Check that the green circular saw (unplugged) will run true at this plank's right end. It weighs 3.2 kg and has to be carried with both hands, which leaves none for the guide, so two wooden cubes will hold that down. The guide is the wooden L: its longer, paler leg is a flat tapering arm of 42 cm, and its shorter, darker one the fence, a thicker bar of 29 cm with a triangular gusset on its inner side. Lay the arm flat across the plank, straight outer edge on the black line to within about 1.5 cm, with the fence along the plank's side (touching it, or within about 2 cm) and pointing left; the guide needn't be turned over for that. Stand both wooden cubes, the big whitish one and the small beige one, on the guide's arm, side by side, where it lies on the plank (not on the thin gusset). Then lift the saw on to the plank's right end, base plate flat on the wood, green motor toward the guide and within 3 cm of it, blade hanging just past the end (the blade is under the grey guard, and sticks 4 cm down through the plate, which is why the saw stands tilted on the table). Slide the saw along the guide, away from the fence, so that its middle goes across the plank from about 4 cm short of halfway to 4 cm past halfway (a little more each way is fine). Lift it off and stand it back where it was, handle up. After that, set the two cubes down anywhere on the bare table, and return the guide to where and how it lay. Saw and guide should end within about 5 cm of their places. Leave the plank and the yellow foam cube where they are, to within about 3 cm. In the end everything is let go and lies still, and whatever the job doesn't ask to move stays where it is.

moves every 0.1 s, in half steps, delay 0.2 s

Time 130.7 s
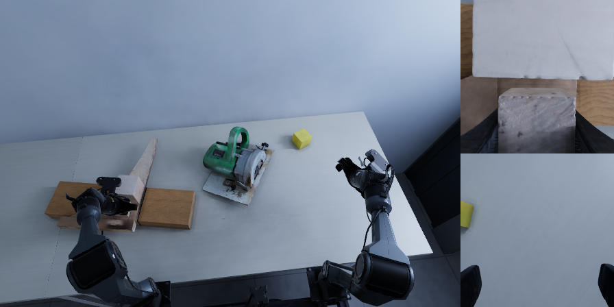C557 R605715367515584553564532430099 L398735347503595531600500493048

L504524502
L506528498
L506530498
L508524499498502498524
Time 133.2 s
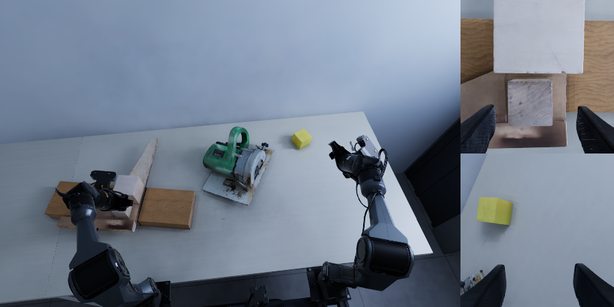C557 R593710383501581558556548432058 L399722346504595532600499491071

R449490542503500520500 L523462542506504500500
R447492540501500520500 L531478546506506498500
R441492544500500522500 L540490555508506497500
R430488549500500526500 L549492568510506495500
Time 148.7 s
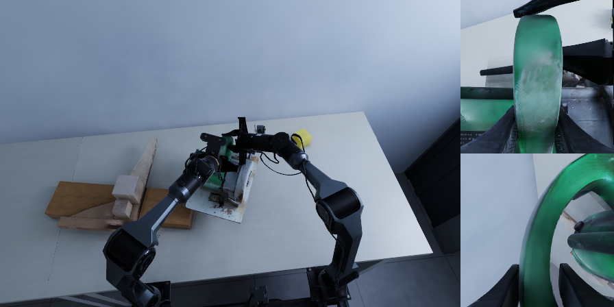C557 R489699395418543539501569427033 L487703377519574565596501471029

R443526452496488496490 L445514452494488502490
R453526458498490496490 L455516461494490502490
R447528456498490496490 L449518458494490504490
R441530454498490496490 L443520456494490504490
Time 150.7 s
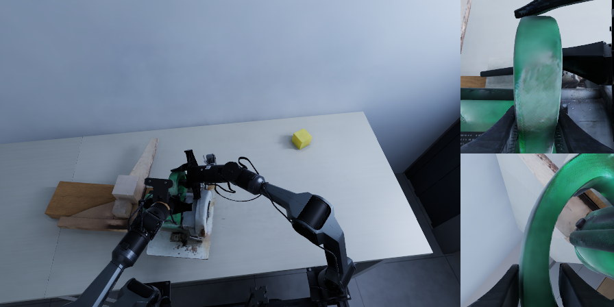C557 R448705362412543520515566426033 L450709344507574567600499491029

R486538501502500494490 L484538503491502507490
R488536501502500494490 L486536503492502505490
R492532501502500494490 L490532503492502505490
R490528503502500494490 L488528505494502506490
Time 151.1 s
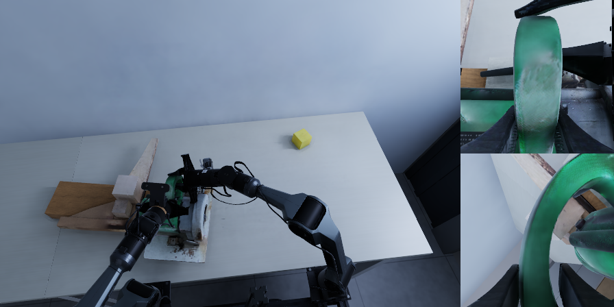C557 R446708361412543520515565426033 L447712343507574567600499491029

R488526503504500494490 L486528505492500505490
R484524505504500494490 L484526505491500507490
R488522505502500494490 L488524505492502505490
R494522504502498494490 L492524505492502505490
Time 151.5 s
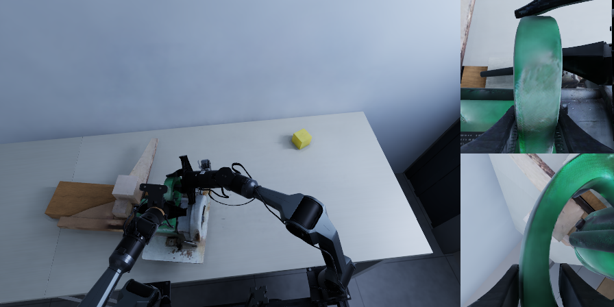C557 R444710361412543520515565426033 L445713343506574567600500491029

R498520504502498494490 L498524504492502503490
R500520504504498494490 L500522504492502503490
R502520504504498494490 L500522504492502503490
R502518504504498494490 L502522504492502503490
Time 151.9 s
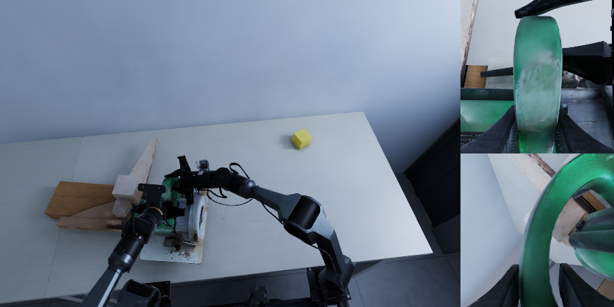C557 R443710361412543520515565425033 L444713343506574567600500492029

R502518504504498494490 L502522504492502503490
R502518504504498494490 L502520504492502503490
R502518504504498494490 L502522504492502503490
R502528504504498496490 L500524506494502506490
R502538504502500500490 L500526506496502506490
R502538504 L500526506496502506490
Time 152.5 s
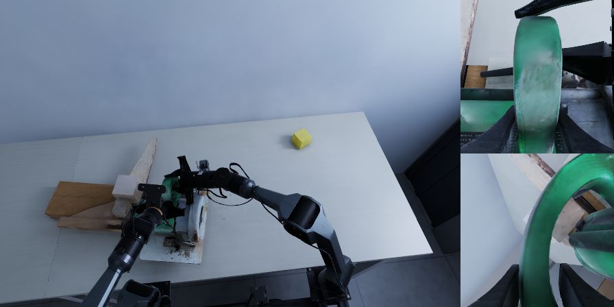C557 R443710361412543520514565425033 L444713343506574567600500491029

R502538504502500500490 L502522506498500504490
R504540504500498500490 L501518508498500504490
R506534504 L503514508
R506532504 L503512508
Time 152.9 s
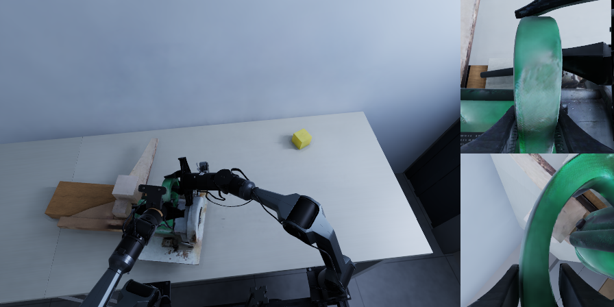C557 R442711361410539521510565425033 L443715343504574567600503491029

R506522504502498494490 L504506506
R506512502503498492490 L504500506
R506512502501496492490 L504502506
R506514504500498494490 L504502506
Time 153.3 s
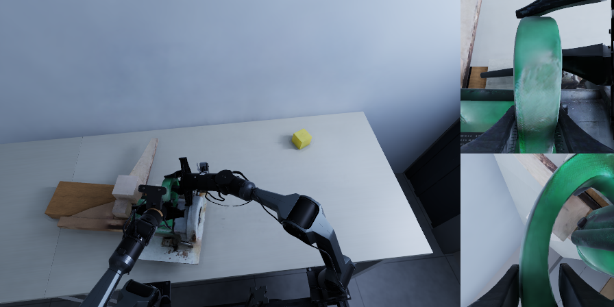C557 R442711361410538521509565425033 L443714343504573568600503491029

R506514502502498494490 L504504506
R506516502502496494490 L504504506
R506516502502496494490 L504504506
R506516502502498494490 L504504506
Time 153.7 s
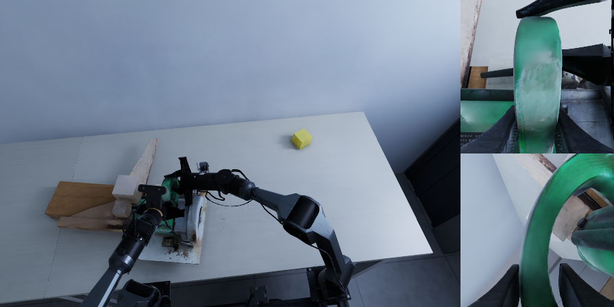C557 R442711361410538521510565424033 L444714343504574568600502492029

R506516502502496494490 L504506506
R506516502502496494490 L504506506
R504524502502498496490 L502512506
R504532500500498498490 L502518504
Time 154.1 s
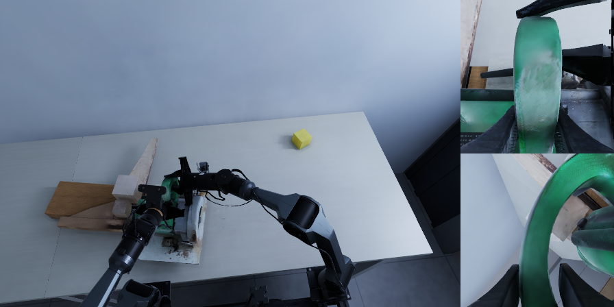C557 R442711361410539521510564424033 L444714343504574568600502492029

R504532502500500498490 L502518506
R504530504498500498490 L501516508
R503524514 L503510518
R504522526 L504506530
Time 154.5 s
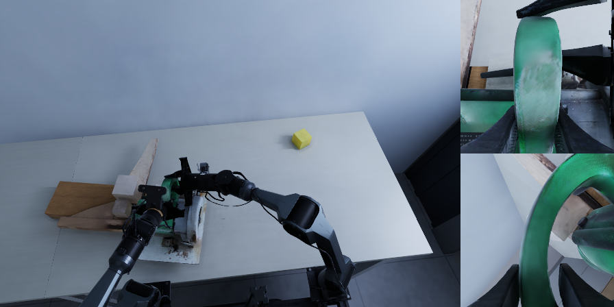C557 R442711361410537522508564424033 L443714343504573568600503491029

R505518538500498494490 L505504542
R509514547502496494490 L506502553
R510512553504494494490 L508500559
R510512555504494494490 L510502561
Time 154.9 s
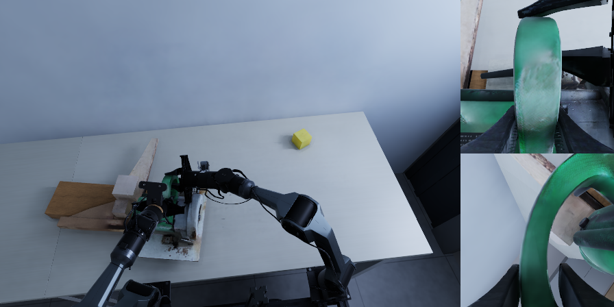C557 R442711366410537523506563422033 L443714348503574567600503492029

R510514555505494492490 L510502561
R510516555505494492490 L510504559
R510518553505494492490 L510504559
R510518551505494492490 L508504557
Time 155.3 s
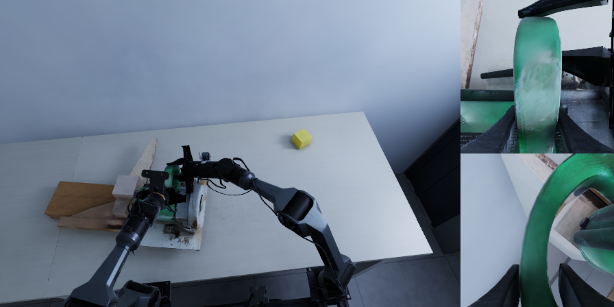C557 R443710375410536523505562422033 L444713357503574567600503492029

R507520535505494492490 L507506541
R508520531507494490490 L507506535
R506522527507494490490 L506506531
R506522527505494490490 L506506531
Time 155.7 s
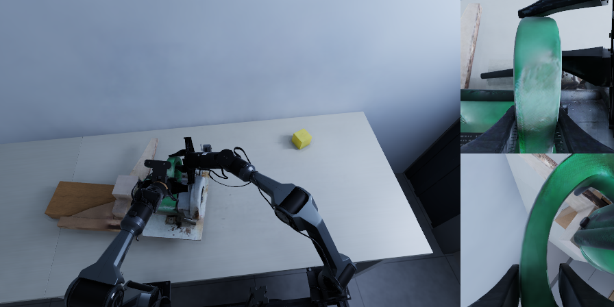C557 R444710383410536523505562422033 L445713364503574567600503492029

R506522523507494492490 L506506527498502500490
R507522519507494492490 L506506525
R507520517507494490490 L506506523
R507520517507494490490 L504504522
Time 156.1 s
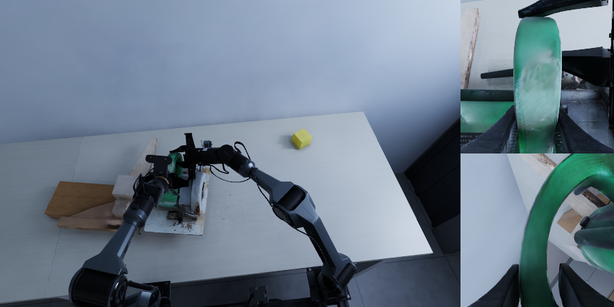C557 R444710387409536522505561421033 L445713368504574567600502492029

R507520519509496491490 L504504522
R507518515509496491490 L505502518
R505520508509496491490 L503504512
R504520502509494491490 L504504506
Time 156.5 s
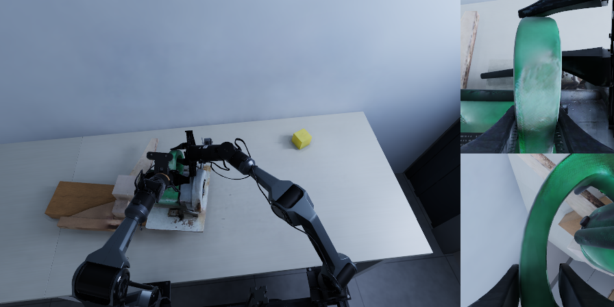C557 R444711390409537522506561421033 L445713371504575567600502492029

R504520500507494490490 L504506504
R504522500507496490490 L504506504
R504522498509496491490 L504504502
R504520500509496493490 L504504502
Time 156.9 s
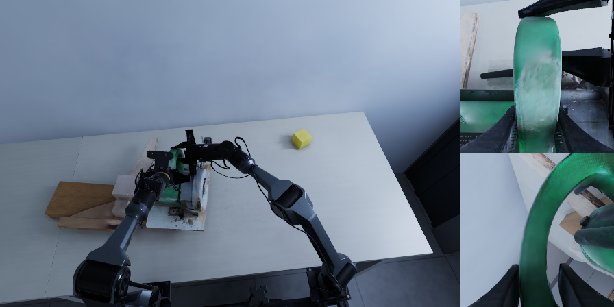C557 R444710390410537521506561421033 L445713372504574567600502493029

R504520498509496493490 L502504502
R504518498509496493490
R502514498509496493490
R500510498508496495490
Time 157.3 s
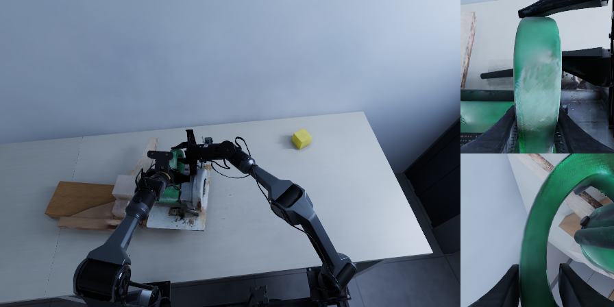C557 R445712390410538521506560420033 L446714372504575566600501492029

R500506498508496495490 L500496500
R500506496508496495490 L500496500
R501506492506498498490 L500500494
R501508486502502502490 L501506488
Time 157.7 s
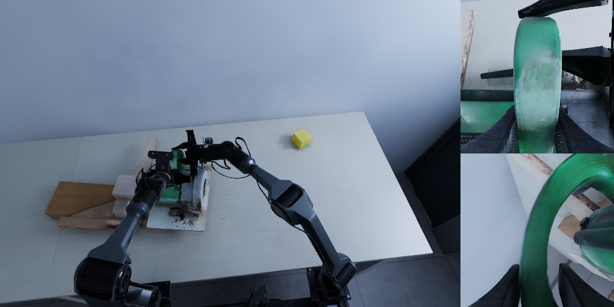C557 R445712391410538522507561421032 L446715372504575566600502491029

R498508470 L498508472
R493508455 L495508458
R488510441 L492510443
R487512435 L491510437
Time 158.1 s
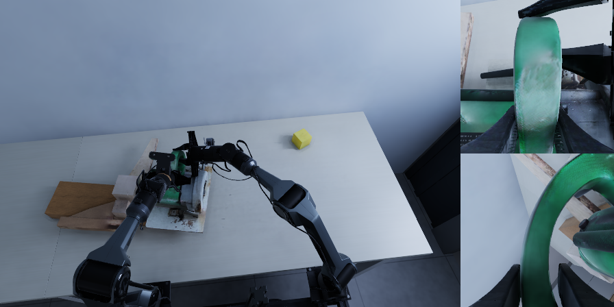C557 R446712388410537524505564423032 L446715369505574567599503489029

R487510433496496500490 L491510435
R487510433 L493512435
R487510433 L493512437
R489510435498496498490 L492512439
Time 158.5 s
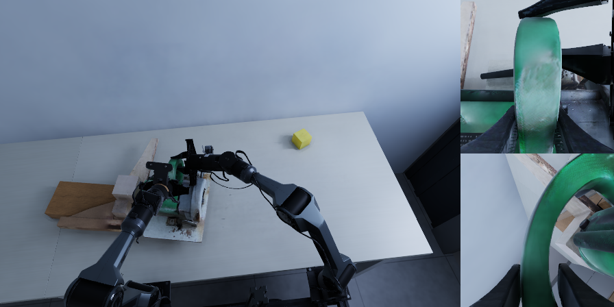C557 R445712379410537524506564424032 L445714360505574567599503490029

R491508453 L495510458
R491510457 L495510464
R493508463 L496508468
R493508463 L496508468
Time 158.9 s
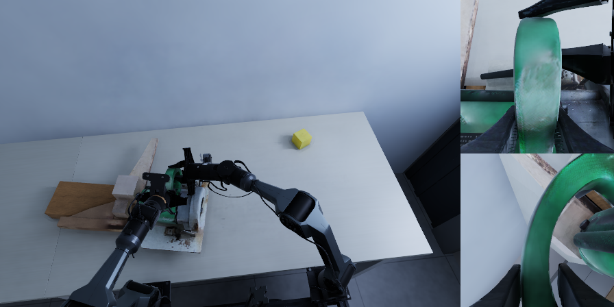C557 R444712371410538524507564424031 L445715352505574567600502490029

R493508465 L496510472
R494510475 L497510480
R494510479498496500490 L499510484
R494508479 L499510484
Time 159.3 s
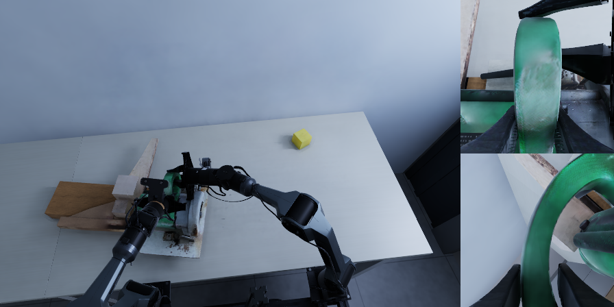C557 R444712366410537524507565424031 L444714348505574567600503490029

R494508475 L499510482
R494508473498494498490 L499510480
R494510477496494498490 L499510482
R495510484496496498490 L499510488
